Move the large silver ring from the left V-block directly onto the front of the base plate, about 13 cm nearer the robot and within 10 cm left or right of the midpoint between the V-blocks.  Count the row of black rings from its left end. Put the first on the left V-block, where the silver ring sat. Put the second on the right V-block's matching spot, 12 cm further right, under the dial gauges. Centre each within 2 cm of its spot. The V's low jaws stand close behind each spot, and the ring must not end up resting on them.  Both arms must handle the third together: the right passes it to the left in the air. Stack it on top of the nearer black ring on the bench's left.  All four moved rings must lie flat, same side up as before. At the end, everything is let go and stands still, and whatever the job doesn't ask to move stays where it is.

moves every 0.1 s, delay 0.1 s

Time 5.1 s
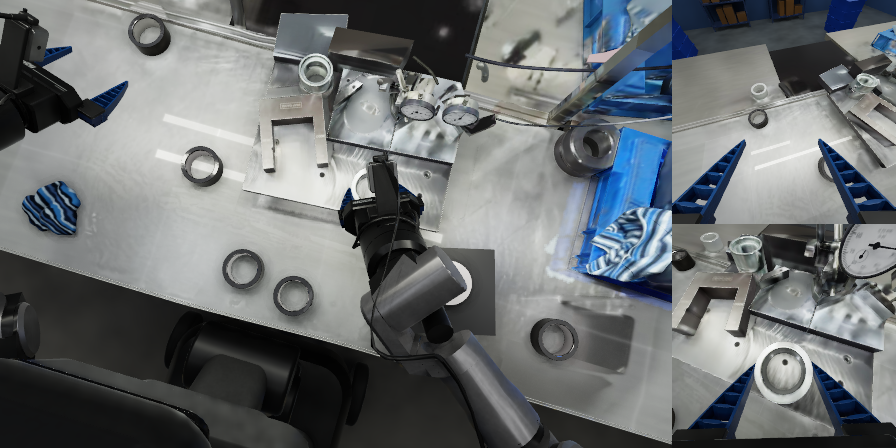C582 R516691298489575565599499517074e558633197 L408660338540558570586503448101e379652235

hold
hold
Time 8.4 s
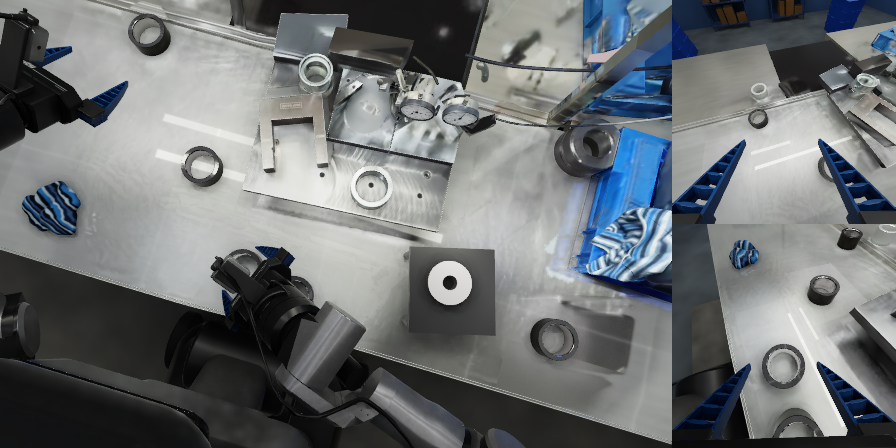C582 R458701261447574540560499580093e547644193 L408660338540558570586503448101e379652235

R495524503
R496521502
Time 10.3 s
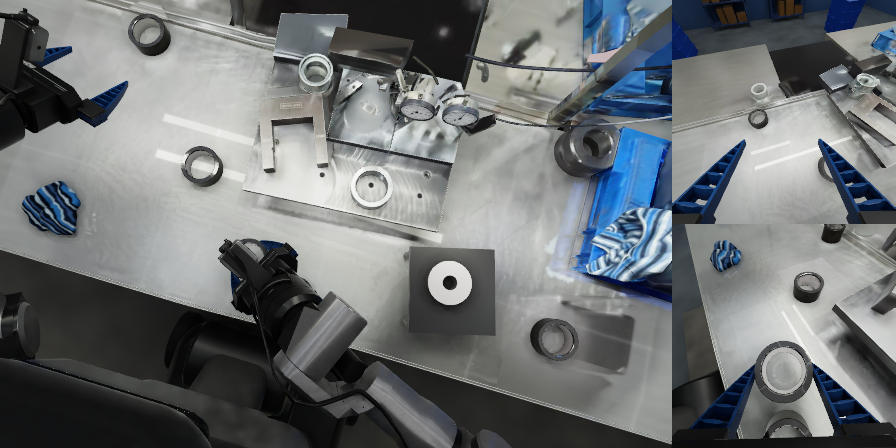C582 R462699268452576544569501573073e543646193 L408660338540558570586503448101e379652235

R526460538503516501490e488507505
R528464539502518502490
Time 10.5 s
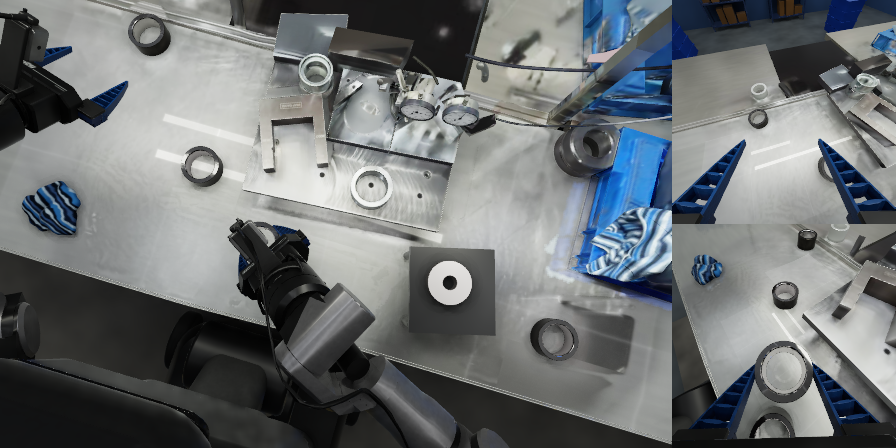C582 R468692275458576550576500564073e542647194 L408660338540558570586503448101e379652235

R531469540502518501490
R531469543503518500490
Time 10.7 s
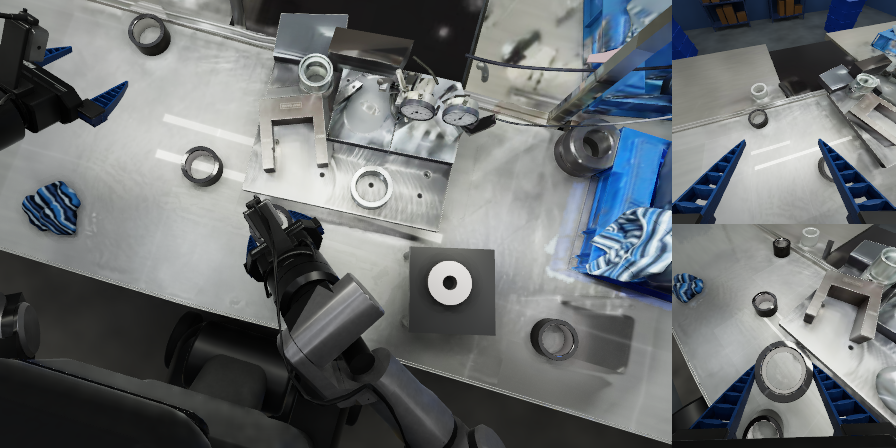C582 R475686282465576555585501553073e540648196 L408660338540558570586503448101e379652235

R532473543502519500490
R533477545502520500490
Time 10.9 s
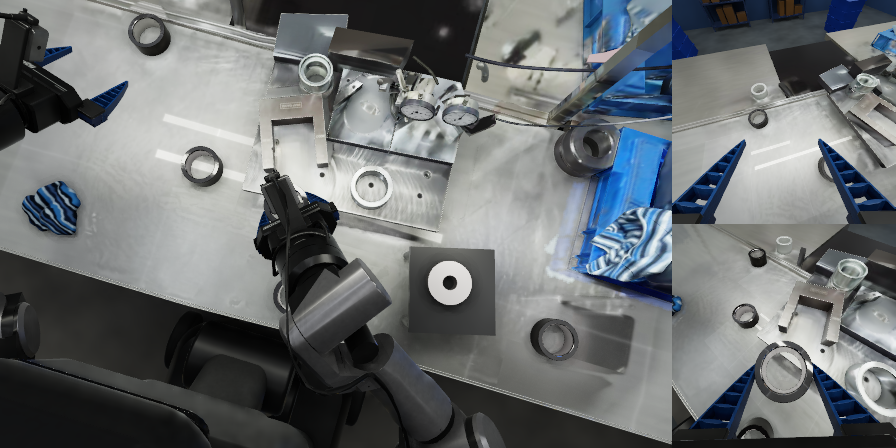C582 R481681290473576559591500541073e538648201 L408660338540558570586503448101e379652235

R535484546502520500490
R535488545502520500490e499493532
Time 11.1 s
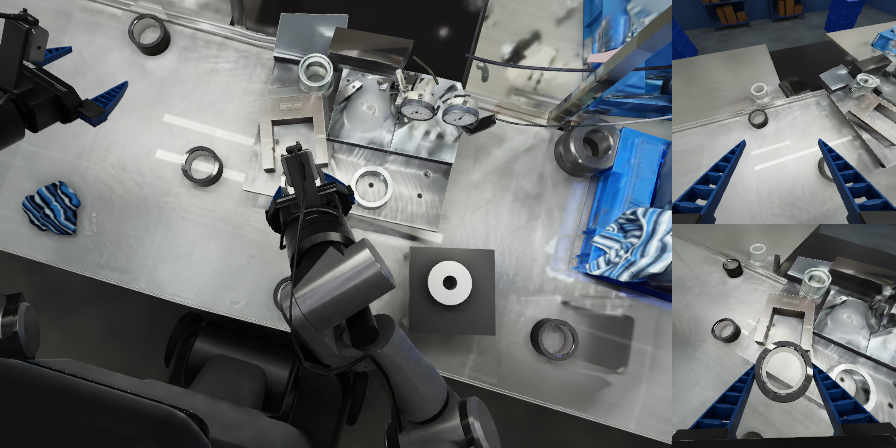C582 R489678299482576563596500527073e535648207 L408660338540558570586503448101e379652235

R536495544502520500490e501490531
R536499545502519499490
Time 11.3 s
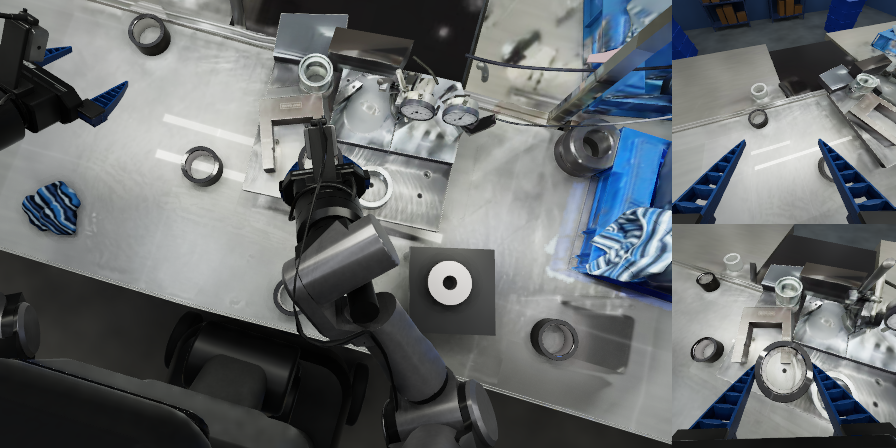C582 R496677307492576565599501512073e534647212 L408660338540558570586503448101e379652235

R534506543501520499490
R533510543502519500490
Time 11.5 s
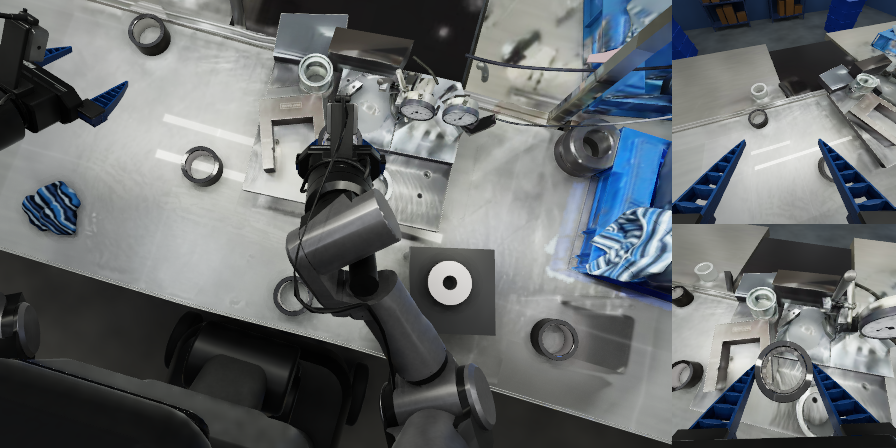C582 R504679316503576565600499497073e533646218 L408660338540558570586503448101e379652235

R523513534502513500490e502487524
R516514527501509500490e508485521
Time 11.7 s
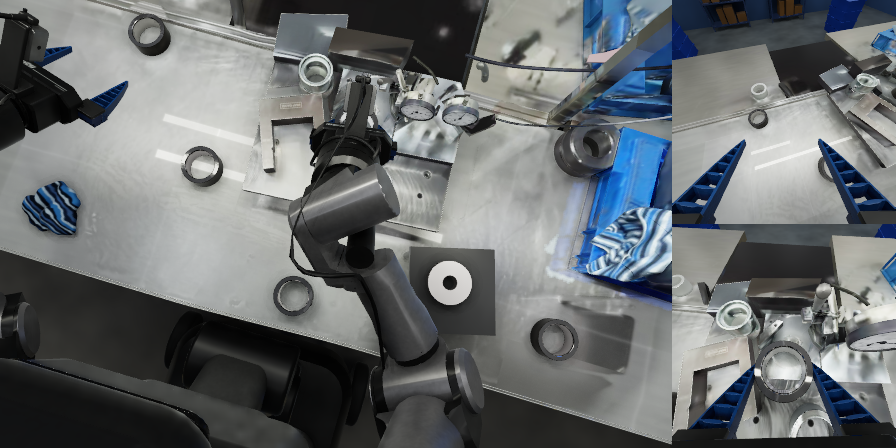C582 R510682324511575565599500484073e531645223 L408660338540558570586503448101e379652235

R508510517501502498490
R502506510
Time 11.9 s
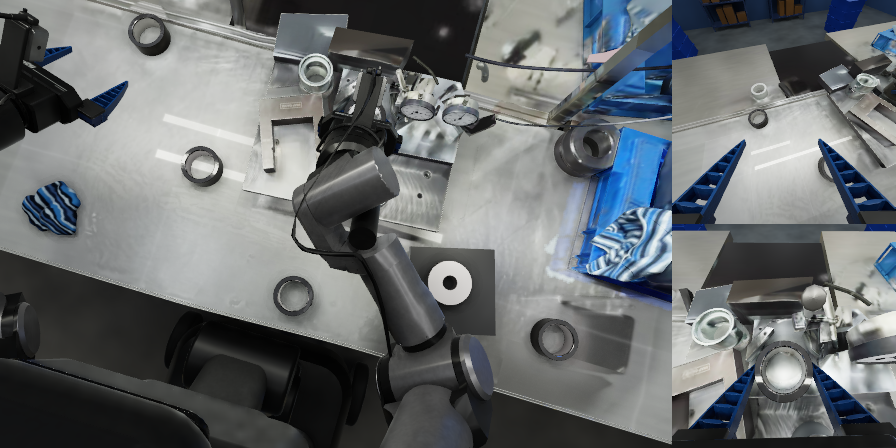C582 R513686328514575564598500479073e532642226 L408660338540558570586503448101e379652235

R500502505
Re506495504
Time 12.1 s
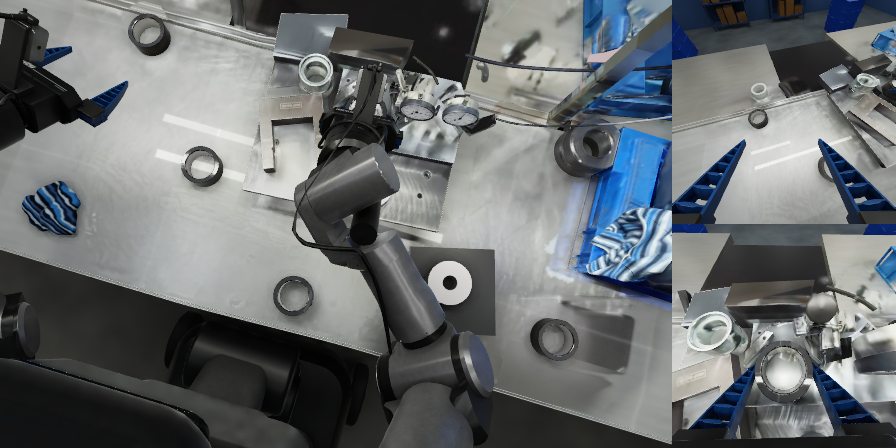C582 R514686330514574565598500479073e532642227 L408660338540558570586503448101e379652235

Re506495503
hold
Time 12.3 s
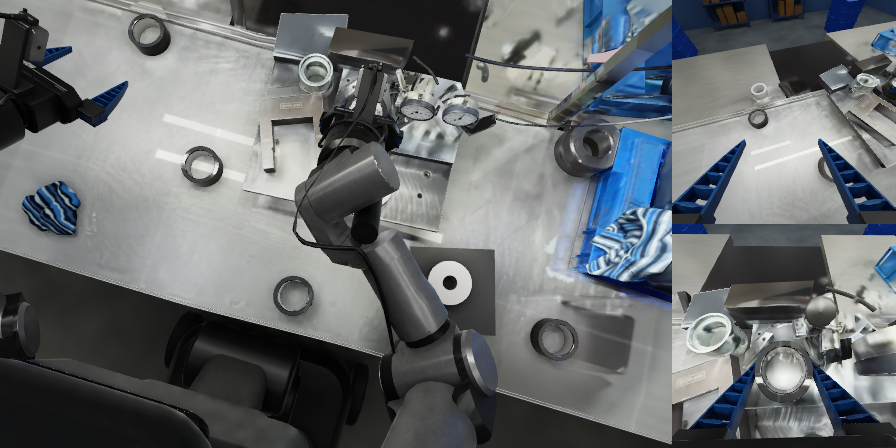C582 R514686330514574565598500479073e533641227 L408660338540558570586503448101e379652235

hold
hold
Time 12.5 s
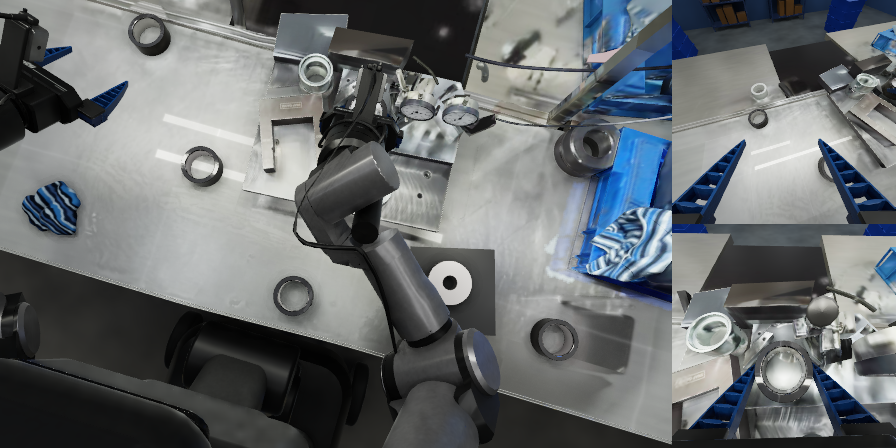C582 R514686330514574565598500479073e534641228 L408660338540558570586503448101e379652235

R499501500500500500516
R500500500500500500516
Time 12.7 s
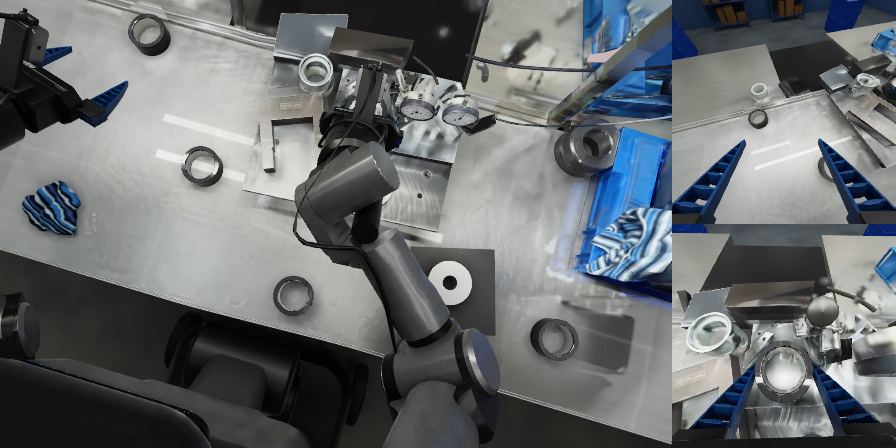C582 R514686330514574565598500479074e534641228 L408660338540558570586503448101e379652235

R500500500500500500513
Re504496503
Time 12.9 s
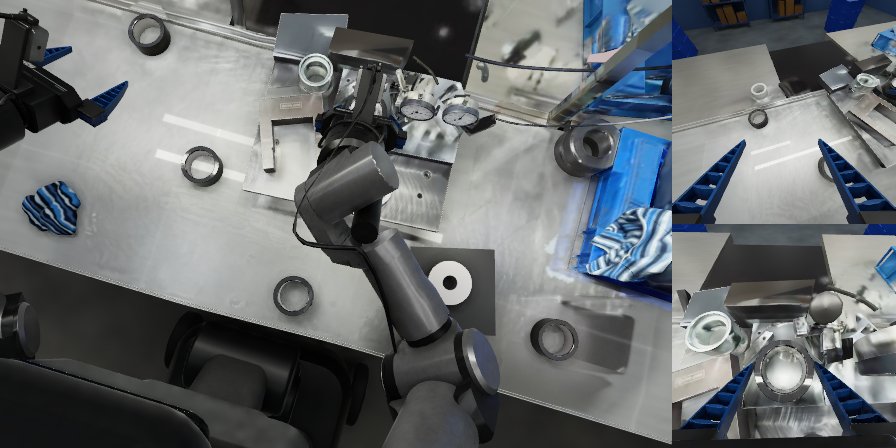C582 R514687330514574565598500479087e534641228 L408660338540558570586503448101e379652235

Re504496503
R500498501
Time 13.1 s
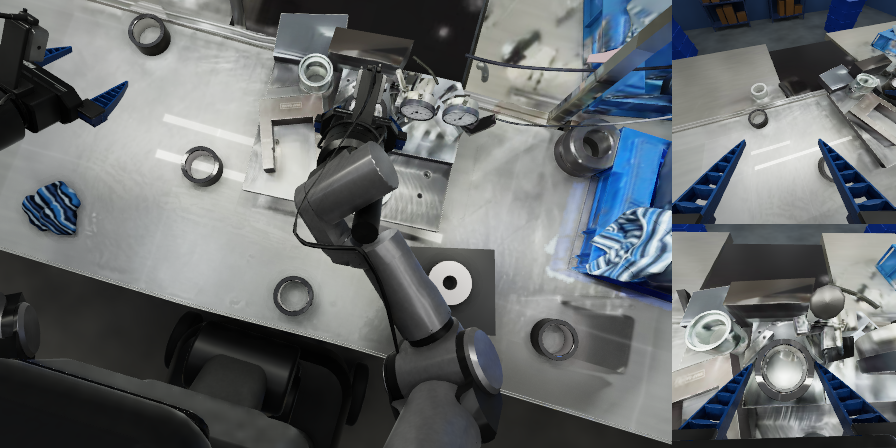C582 R513687330514575565598500479087e534640228 L408660338540558570586503448101e379652235

hold
hold
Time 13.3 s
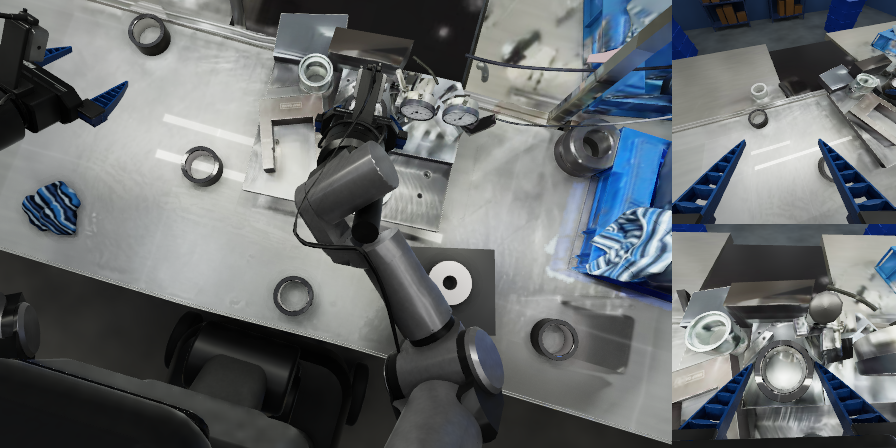C582 R514686330514574565598499479087e535640228 L408660338540558570586503448101e379652235

hold
hold
hold
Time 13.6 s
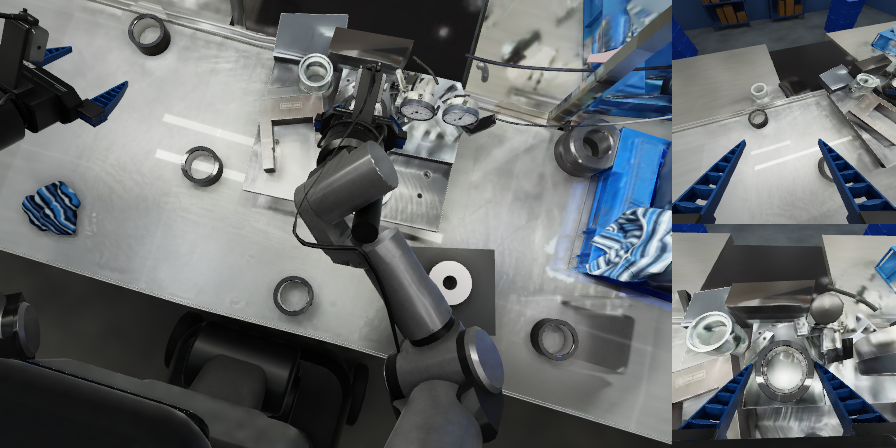C582 R513686330514574565598500479087e535640228 L408660338540558570586503448101e379652235

hold
R499492492
R497485485
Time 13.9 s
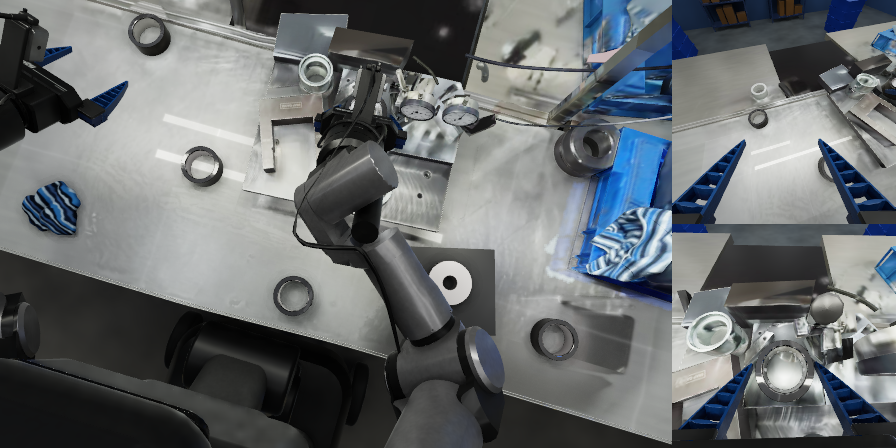C582 R513686329514574565598499479087e535640228 L408660338540558570586503448101e379652235

R491481472500493500500
R487479462500486500500
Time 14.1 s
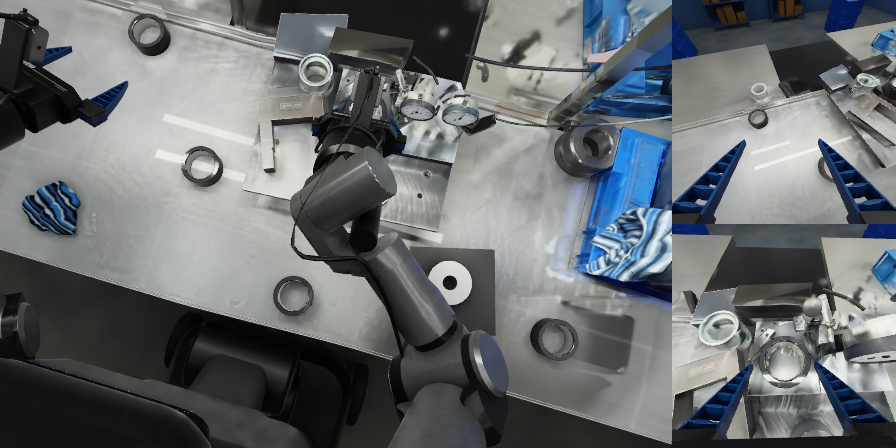C582 R512682325513574566598499482087e537640226 L408660338540558570586503448101e379652235

R485488453500479500500e538492466
R482497447500475500500e542487458
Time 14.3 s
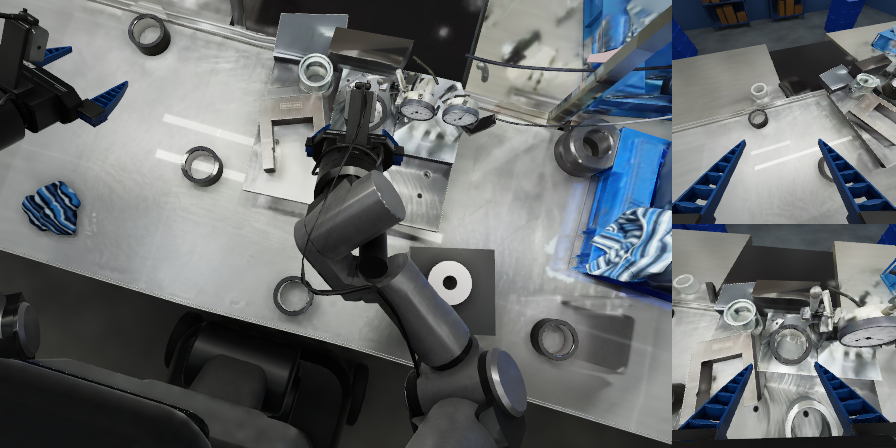C582 R508678317504574567600500494087e543639220 L408660338540558570586503448101e379652235

R482507442499473499506
R480511442499472500506
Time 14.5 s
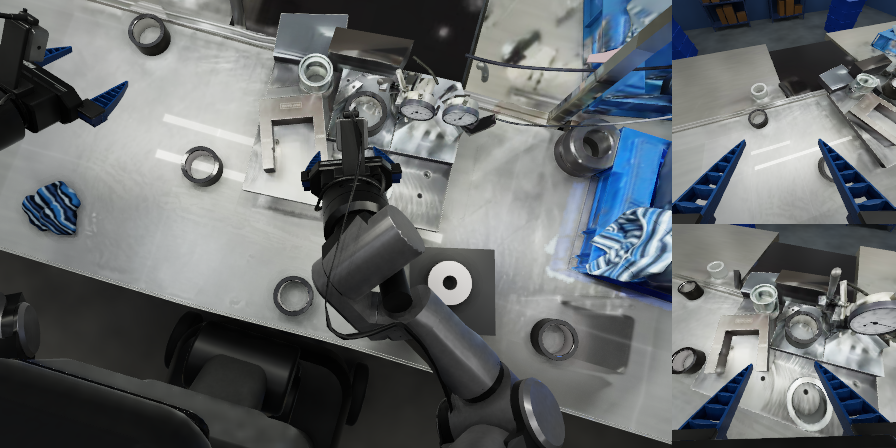C582 R504677306490574567599500514088e552636212 L408660338540558570586503448101e379652235

R482515442499473500500
R482516442499474499500e522479459
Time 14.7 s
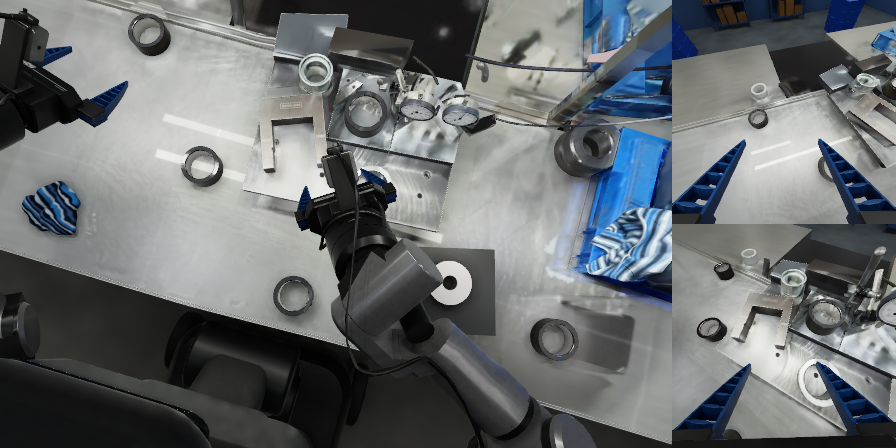C582 R499679294476573564594500535092e559632203 L408660338540558570586503448101e379652235

R482520441498476499500e515482463
R480521441498477500500
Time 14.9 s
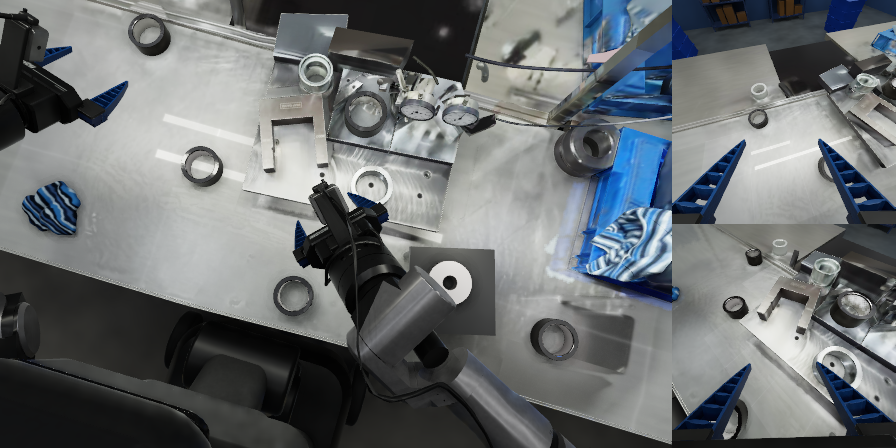C582 R495682283465574558585499553092e563627195 L408660338540558570586503448101e379652235

R481525441498485500500
R481527442499493500500
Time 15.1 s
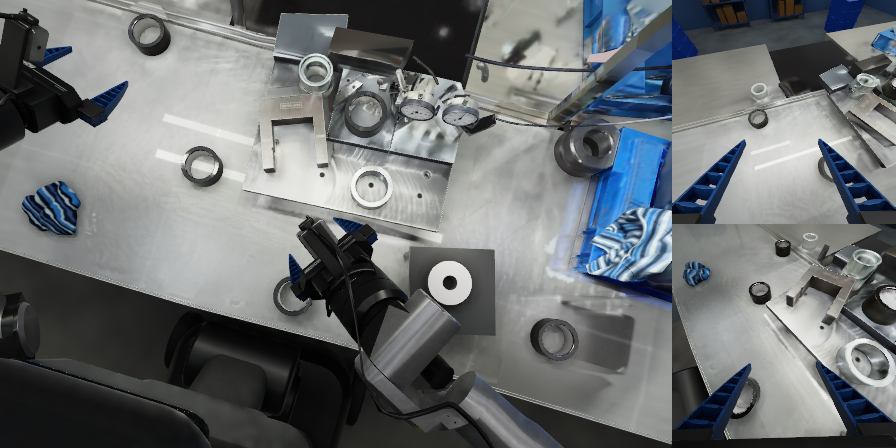C582 R491686271457574552576498566092e565624188 L408660338540558570586503448101e379652235

R480529446498497501500
R482531451
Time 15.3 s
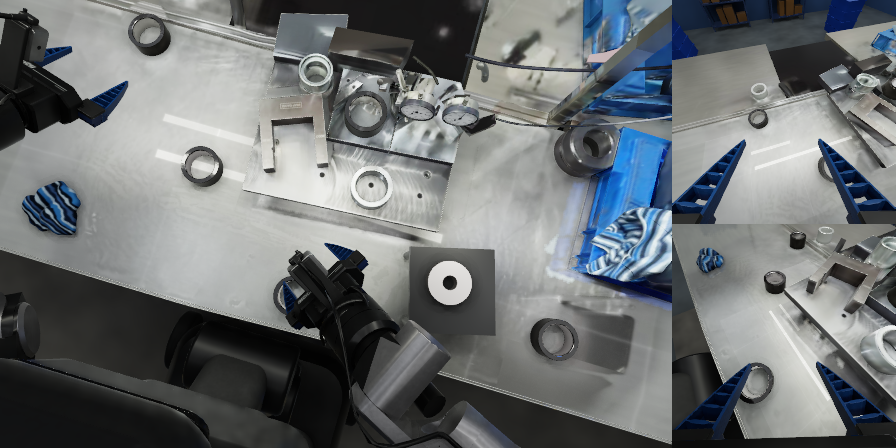C582 R487691260455574550573498569092e564624181 L408660338540558570586503448101e379652235

R487525466e477511462
R492521476e480509471
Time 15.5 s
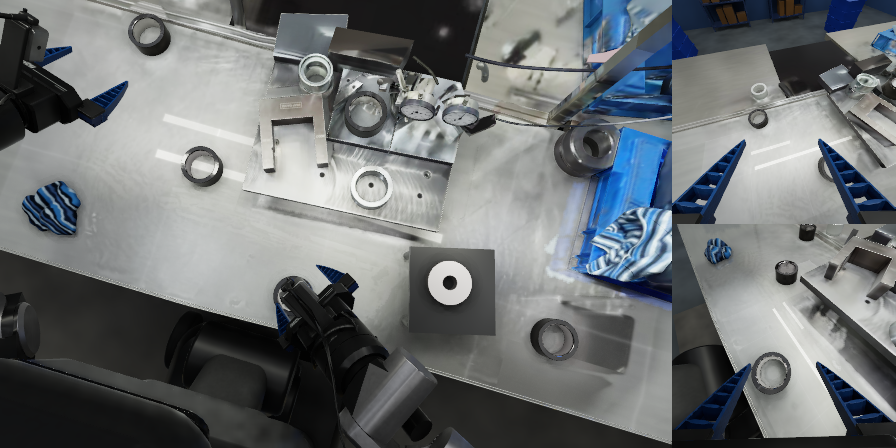C582 R484697252454574549572499570092e560626173 L408660338540558570586503448101e379652235

R498510491
R501504496
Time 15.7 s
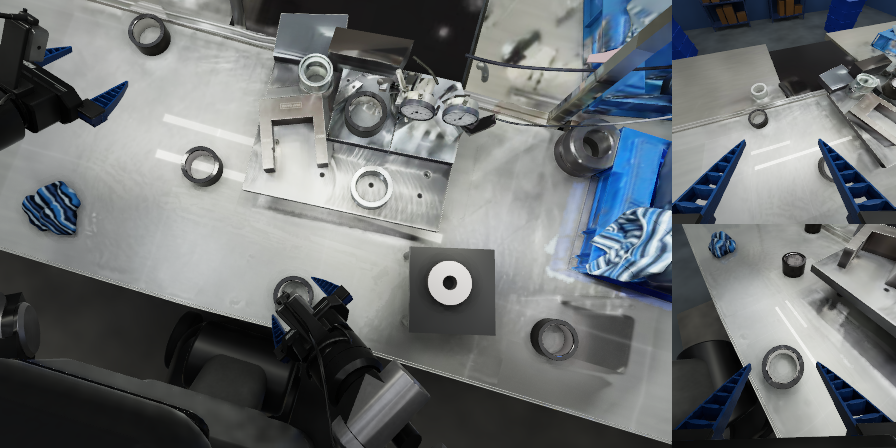C582 R482700248454574548572500569092e557628168 L408660338540558570586503448101e379652235

hold
hold
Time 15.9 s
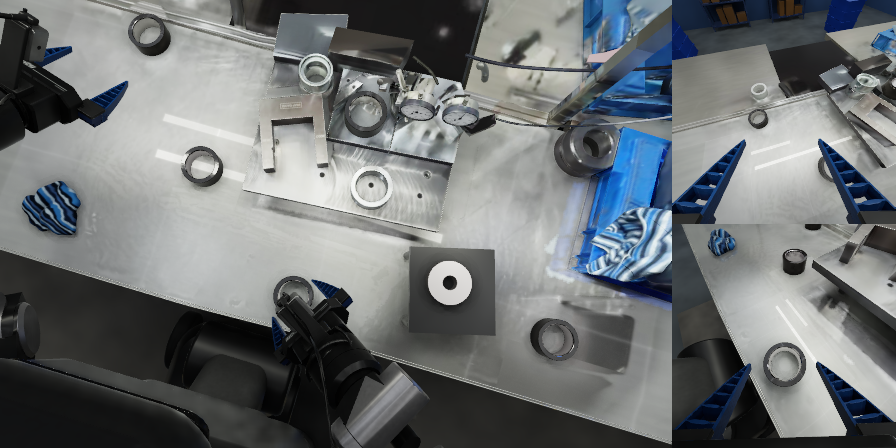C582 R482701247454575548572500569092e556628168 L408660338540558570586503448101e379652235

hold
R499507502
R498515504
R496522504
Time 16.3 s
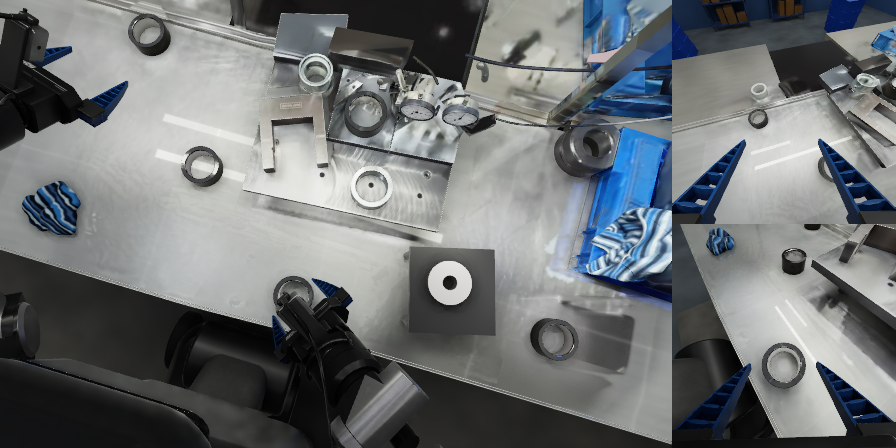C582 R482703248454574548573500569092e556629168 L408660338540558570586503448101e379652235

R495525505e485515500
R496520503e485513498
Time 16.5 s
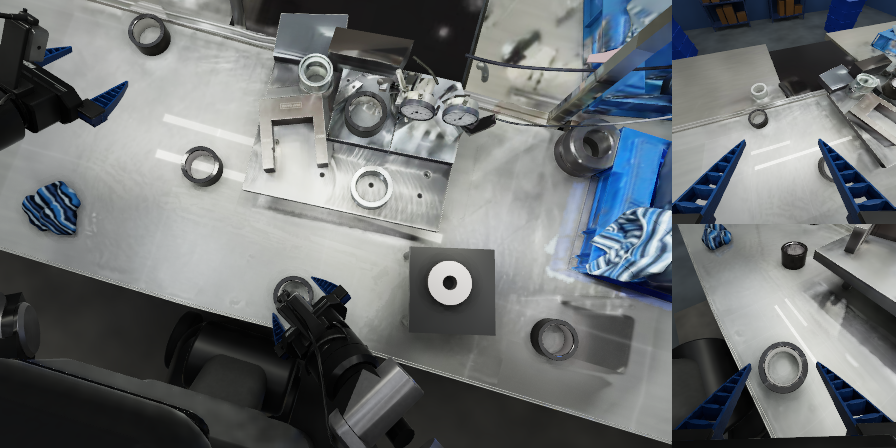C582 R481707249454575548572500569092e554632168 L408660338540558570586503448101e379652235

R498515502
R500508501500500500460
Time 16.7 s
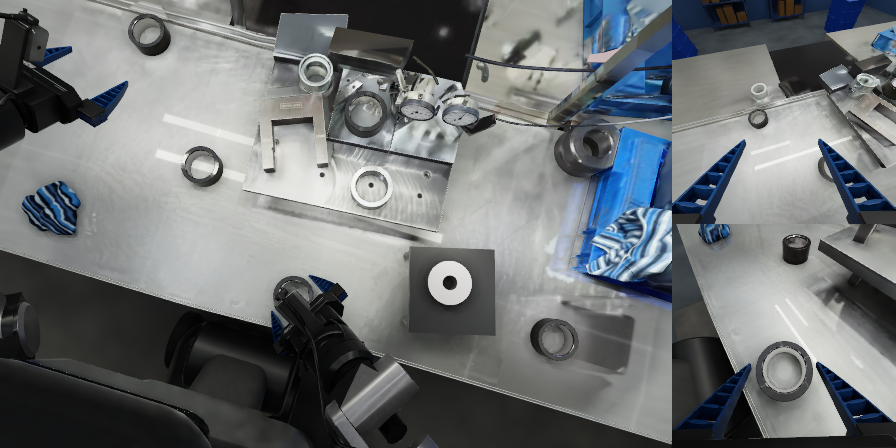C582 R480711250454574548572500569092e551634168 L408660338540558570586503448101e379652235

R500503500500500500460
R499500500500500500460
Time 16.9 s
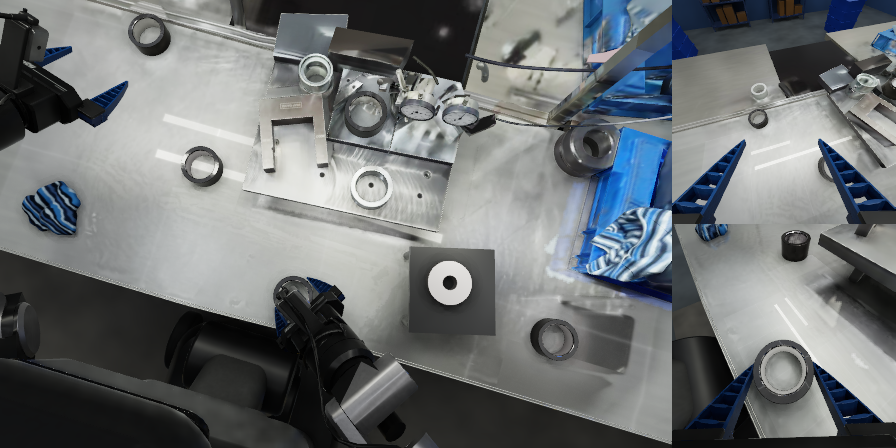C582 R480712250454574549572500569075e550635168 L408660338540558570586503448101e379652235

R500501500500500500460
R500501500500500500460
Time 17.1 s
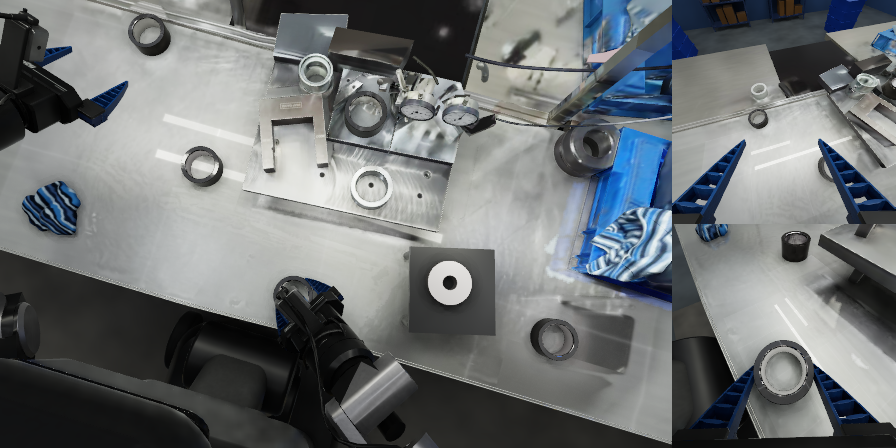C582 R480712250454574549572500569073e550635168 L408660338540558570586503448101e379652235

R500501499500500500460
R502491501
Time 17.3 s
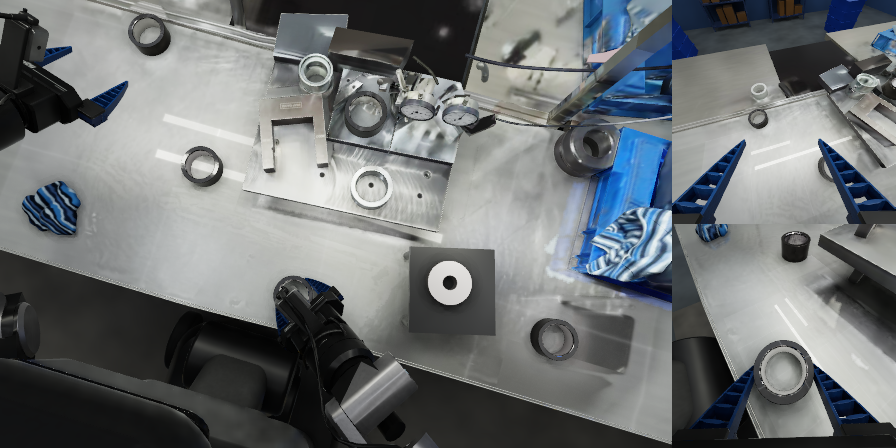C582 R480712250454574549572500569073e550635168 L408660338540558570586503448101e379652235

R504480503
R510465515
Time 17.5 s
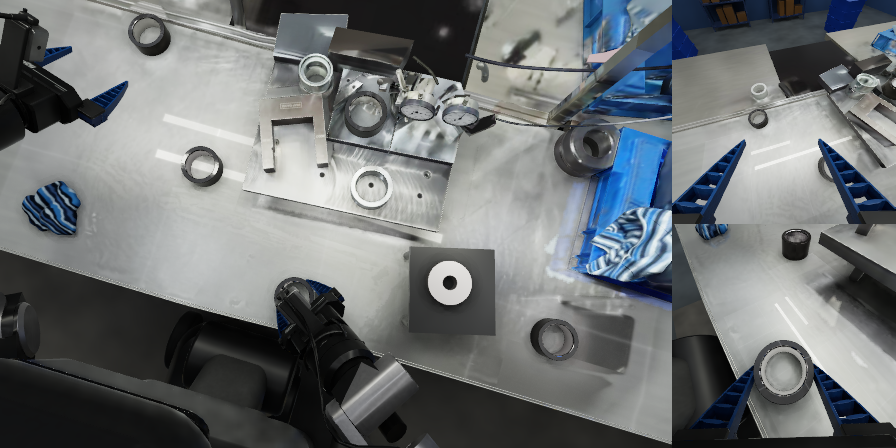C582 R481711249455575548572500569073e551634168 L408660338540558570586503448101e379652235

R517457524
R525455533
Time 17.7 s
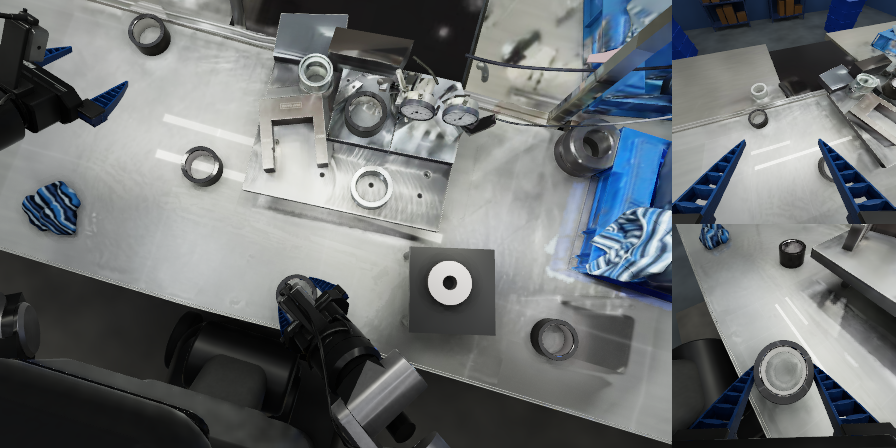C582 R484704252454575547573501569073e555631170 L408660338540558570586503448101e379652235

R528457535e525480523
R532462539503501499490e520482522
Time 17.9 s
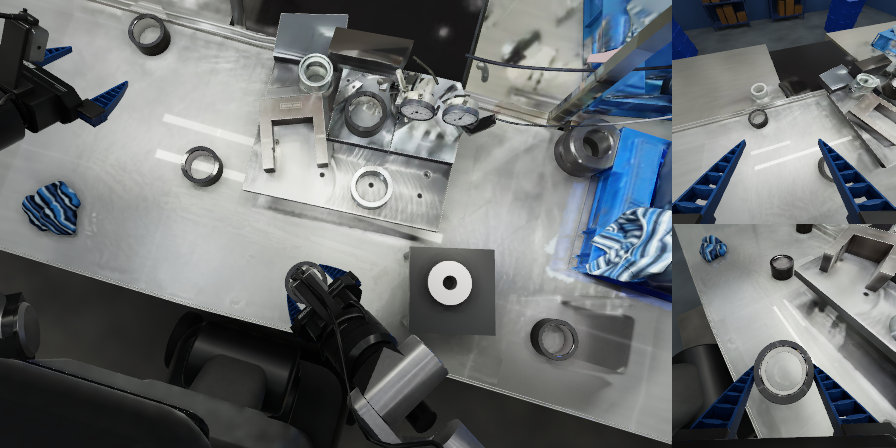C582 R489696257454575547573502569073e561627175 L408660338540558570586503448101e379652235

R533466541503504499490
R536471542502510499490
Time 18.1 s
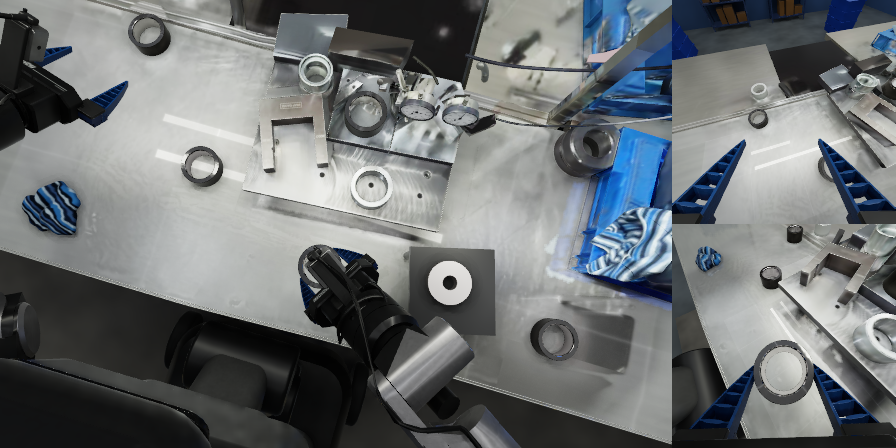C582 R495689265455575548574501567073e564623179 L408660338540558570586503448101e379652235

R537474543502515499490
R537479544502518500490
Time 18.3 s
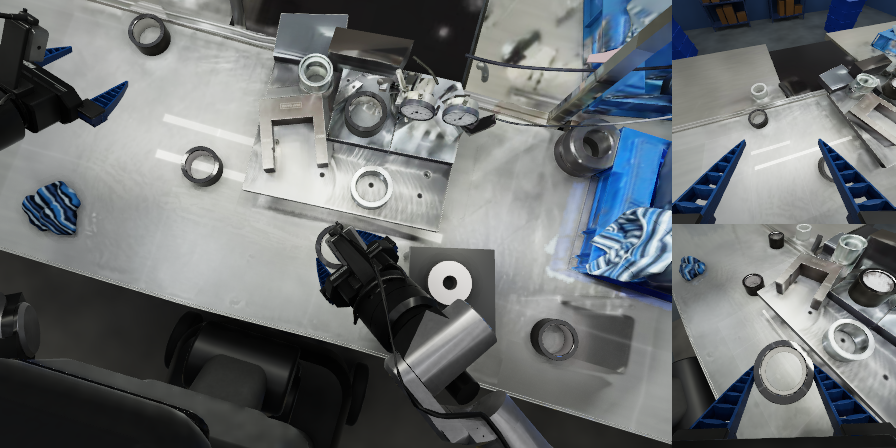C582 R503684273460576552580501560073e566621183 L408660338540558570586503448101e379652235

R537482544502520500490
R538486544502520500490e489520516
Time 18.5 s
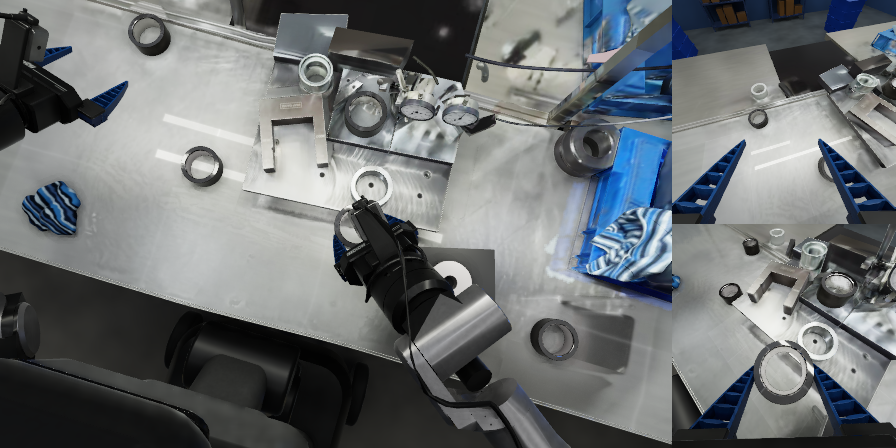C582 R511681281468576557588501548073e566623185 L408660338540558570586503448101e379652235

R538488545503520500490e486523519
R538493546502521500490
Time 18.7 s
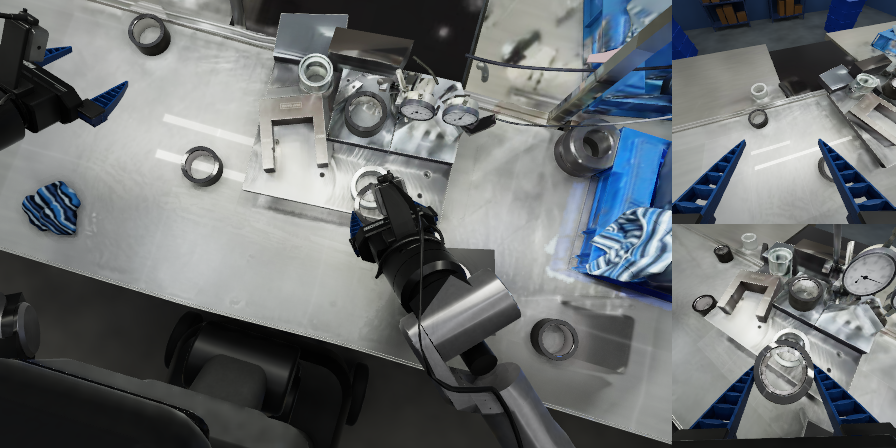C582 R519680289477576561594500535073e564627189 L408660338540558570586503448101e379652235

R537497545502521500490
R534504542502519500490
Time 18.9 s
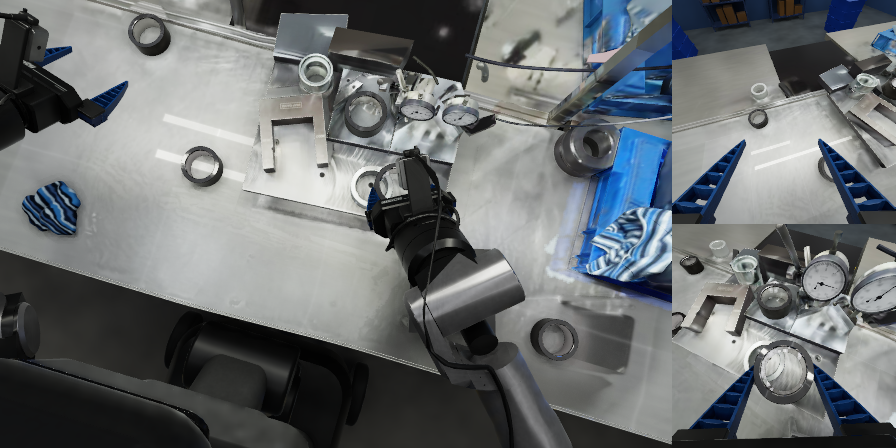C582 R528680298488576564598500519073e561631193 L408660338540558570586503448101e379652235

R531511538502517500490
R520513527501511500490
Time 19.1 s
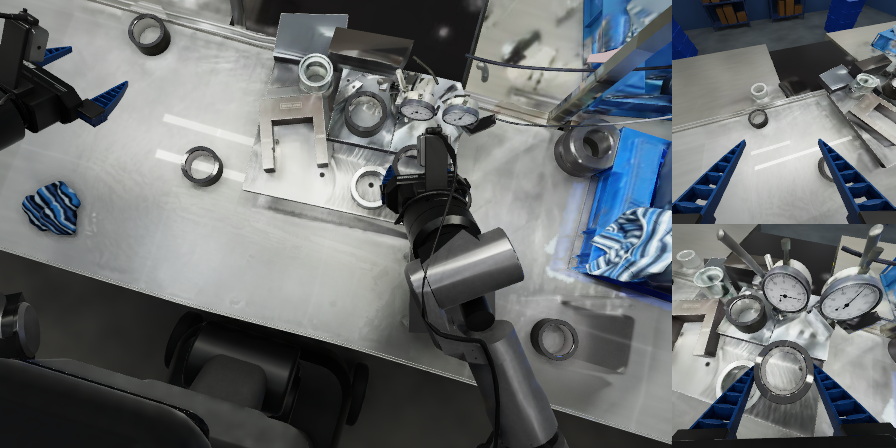C582 R535682306497575566600499505073e558634199 L408660338540558570586503448101e379652235

R510511517501506501490
R504504510502503501490e491508504
